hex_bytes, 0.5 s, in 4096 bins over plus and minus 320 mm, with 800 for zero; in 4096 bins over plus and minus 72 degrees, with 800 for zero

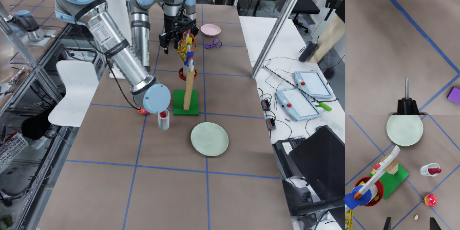R 4 560 790, -1 100 -9, -73 -7 -68, 64. L 189 889 1393, 17 98 -13, 77 -5 64, 18. Camera 996, 1 82 57, 100 -2 0

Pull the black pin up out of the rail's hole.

5D052D7DC8197E29C242F80880A9098108347E6FED
